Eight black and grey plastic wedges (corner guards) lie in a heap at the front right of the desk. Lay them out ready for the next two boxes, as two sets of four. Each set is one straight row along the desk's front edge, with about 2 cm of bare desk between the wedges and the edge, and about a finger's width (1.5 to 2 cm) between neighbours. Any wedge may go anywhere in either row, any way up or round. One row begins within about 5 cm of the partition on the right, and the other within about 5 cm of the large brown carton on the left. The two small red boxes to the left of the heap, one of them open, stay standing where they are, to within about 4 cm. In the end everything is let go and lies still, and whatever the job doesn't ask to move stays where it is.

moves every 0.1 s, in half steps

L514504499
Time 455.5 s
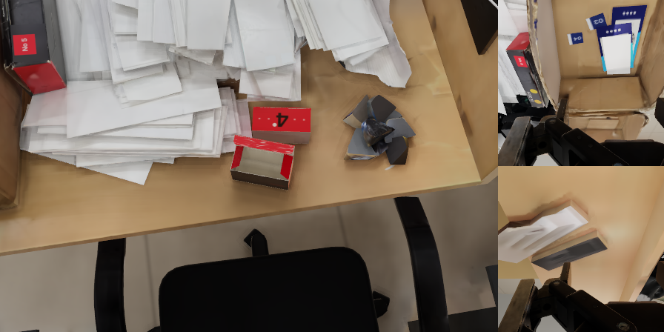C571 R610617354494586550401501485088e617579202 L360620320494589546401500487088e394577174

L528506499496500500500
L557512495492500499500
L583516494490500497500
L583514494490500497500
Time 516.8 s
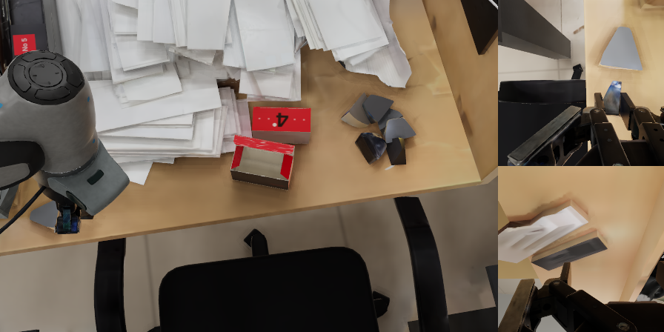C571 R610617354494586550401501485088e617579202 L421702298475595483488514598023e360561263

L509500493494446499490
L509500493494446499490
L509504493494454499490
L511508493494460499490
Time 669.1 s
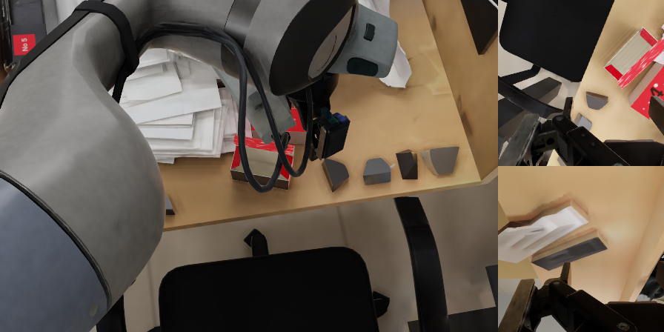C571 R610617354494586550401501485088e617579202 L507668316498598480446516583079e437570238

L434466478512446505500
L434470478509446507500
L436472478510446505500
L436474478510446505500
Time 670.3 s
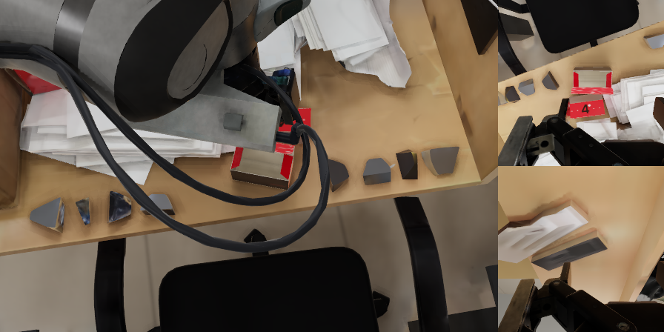C571 R610617354494586550401501485088e617579202 L487647311505600492402506517086e419560218

L435480488515446511500
L439484488513452511500
L443490489513458509500
L451498489509468509500
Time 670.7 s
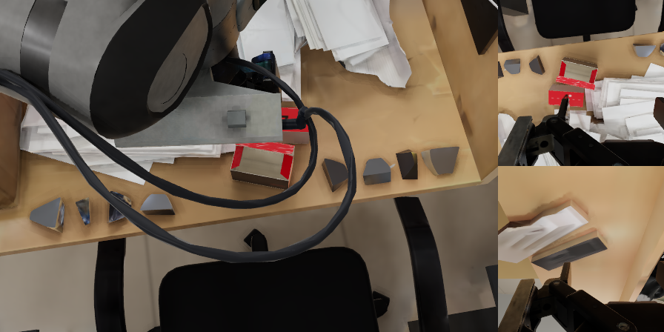C571 R610617354494586550401501485088e617579202 L482642311503600497400502495086e421564210

L455504490507474507500
L463510490506482505500
L469514491504488502500
L471518489502492502500
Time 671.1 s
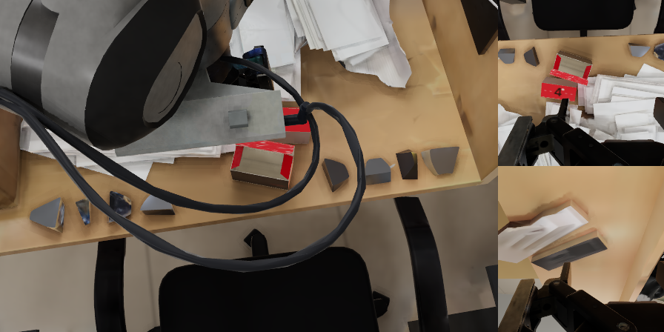C571 R610617354494586550401501485088e617579202 L481640311501600500401501488086e422566206

L473518489502494502500
L473518489
L475518490
L477516492
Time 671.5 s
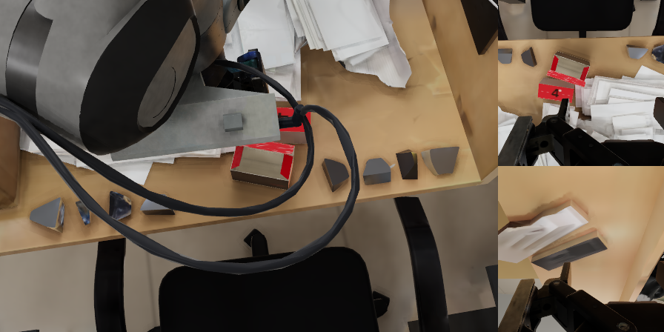C571 R610617354494586550401501485088e617579202 L479641310501600499401501487086e422566205

L484512495
L492506499
hold
L502500504
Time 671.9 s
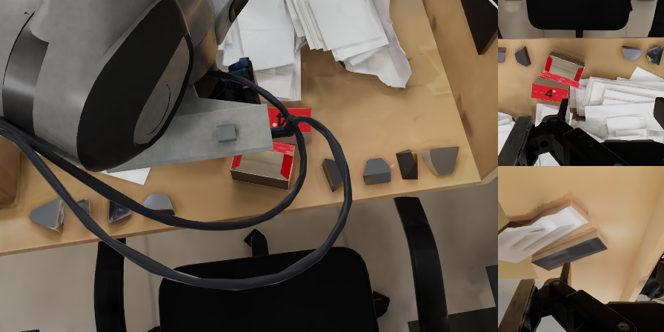C571 R610617354494586550401501485088e617579202 L477643309500600501401500485086e423567202

L504500504
L504500504
L504500502
L502502502
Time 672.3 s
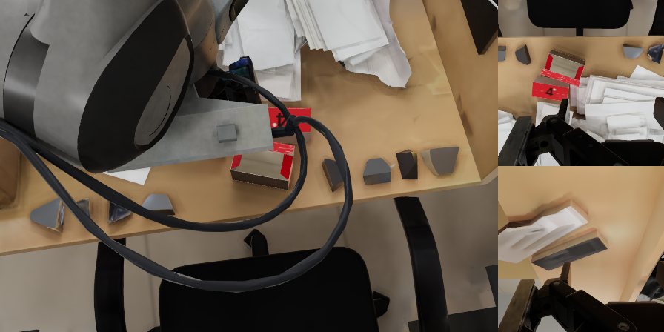C571 R610617354494586550401501485088e617579202 L477642309500600501401500485086e423568202

hold
hold
hold
hold
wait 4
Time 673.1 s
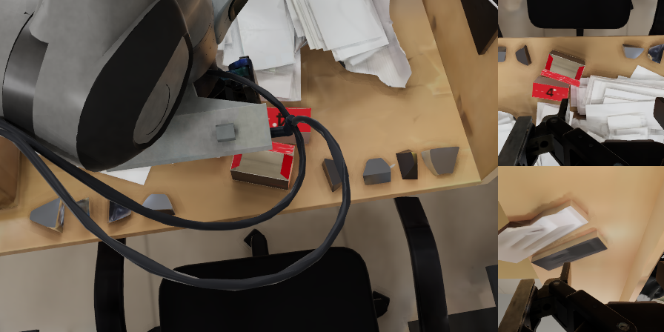C571 R610617354494586550401501485088e617579202 L477643309500600501401500486086e423567202

hold
hold
hold
hold
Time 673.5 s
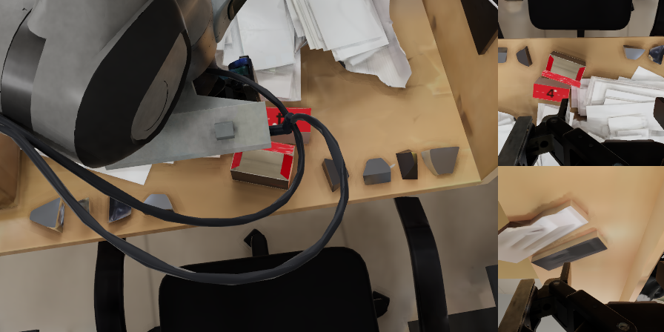C571 R610617354494586550401501485088e617579202 L477643310501600500401501486086e422567203

done
